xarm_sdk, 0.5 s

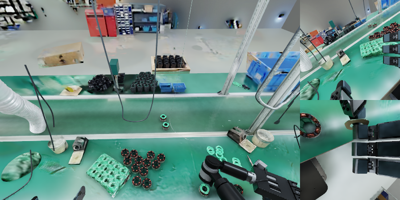R 246 -527 69, -10 3 -99, 88 47 -7, 0, tips -113 -76 121, -81 -75 109, -58 -93 109, -36 -110 102. L 218 409 141, 89 29 -35, 30 -95 -3, 114, tips -111 41 144, -161 175 130, -136 197 130, -109 215 122. Base. Camera 41 2 819, 75 0 -66, 0 -100 0
right.set_servo_cartesian([245.8, -526.7, 69.1, -175.9, -4.4, 117.6])
right.set_gripper_position(0)
right.move_thumb(-113.0, -76.1, 120.9)
right.move_index(-80.6, -74.6, 108.6)
right.move_middle(-58.1, -92.9, 109.1)
right.move_ring(-36.0, -110.4, 102.2)
left.set_servo_cartesian([218.2, 409.1, 140.9, -175.3, -69.2, 13.2])
left.set_gripper_position(850)
left.move_thumb(-111.4, 41.4, 144.2)
left.move_index(-161.1, 174.5, 129.8)
left.move_middle(-136.1, 197.0, 129.6)
left.move_ring(-108.7, 214.8, 121.6)
base.move(0.0, 0.0, 0.0)

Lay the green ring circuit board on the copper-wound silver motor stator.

right.set_servo_cartesian([272.2, -523.8, 73.7, -181.5, 3.9, 129.3])
right.move_thumb(-112.8, -76.8, 120.1)
right.move_index(-80.5, -74.5, 108.5)
right.move_middle(-58.2, -93.1, 109.3)
right.move_ring(-36.1, -110.6, 102.5)
left.set_servo_cartesian([218.3, 409.0, 140.9, -175.3, -69.2, 13.2])
left.move_thumb(-111.6, 41.4, 144.1)
left.move_index(-160.6, 174.0, 130.1)
left.move_middle(-135.5, 196.3, 130.0)
left.move_ring(-108.7, 214.7, 121.6)
